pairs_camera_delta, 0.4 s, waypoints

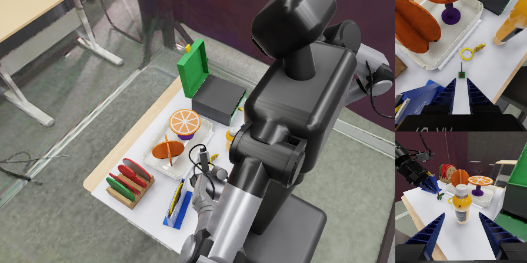R 201 13 1275, -96 26 14, -14 -82 55, 84. L 28 184 1212, -9 -3 100, 99 -13 8, 30. Camera 1182, 0 -55 -84

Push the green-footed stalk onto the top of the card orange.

R: grip=+1 | L: position x=-2 y=+0 z=+23 rotation rx=+0.0 ry=-0.3 rz=-0.5 grip=+1
